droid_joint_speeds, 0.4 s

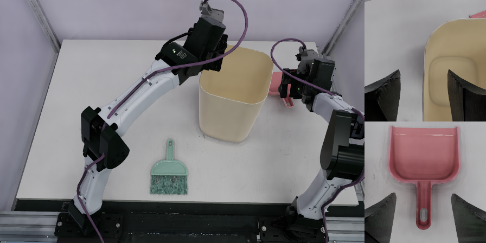R joints -9 103 62 3 -12 -8, 473 -354 97, 80 8 -59, 9 -100 -1, 73. L joints -43 121 128 -43 -23 -16, 446 -41 282, 82 -23 -53, -27 -96 0, 61. Camera -173 12 956, 50 2 -87, 2 -100 -1

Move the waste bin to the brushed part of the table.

[0.00, 0.00, 0.00, 0.00, 0.00, 0.00, 0.25, 0.00, -0.12, -0.50, 0.39, 0.00, 0.00, 0.36]
